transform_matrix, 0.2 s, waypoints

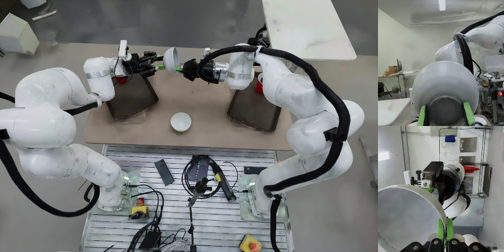R 435 82 331, 0 100 3, 0 3 -100, 4. L 434 144 372, 1 -98 21, -100 -1 1, 45. Camera -208 14 1062, 44 0 -90, 4 -100 2
right matrix: 1.000 0.000 0.003 0.435 -0.003 0.031 1.000 0.082 0.000 -1.000 0.031 0.331; gripper: 0.004
left matrix: 0.004 -1.000 0.009 0.434 0.214 -0.008 -0.977 0.144 0.977 0.006 0.214 0.372; gripper: 0.045

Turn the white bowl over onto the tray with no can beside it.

right matrix: 1.000 0.004 0.004 0.433 -0.004 0.175 0.985 0.102 0.003 -0.985 0.175 0.326; gripper: 0.000
left matrix: 0.000 -1.000 -0.001 0.435 0.069 0.001 -0.998 0.148 0.998 0.000 0.069 0.376; gripper: 0.005
